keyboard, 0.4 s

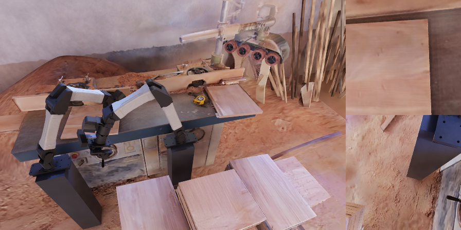R -355 825 587, -43 87 -22, -50 -3 86, 74. L -397 907 930, -20 81 55, 98 15 14, 74. Camera 927, 0 69 72, 100 0 0

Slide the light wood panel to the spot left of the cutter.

R> x1 L> a42 r2 s11 k4 q1 l1 x1
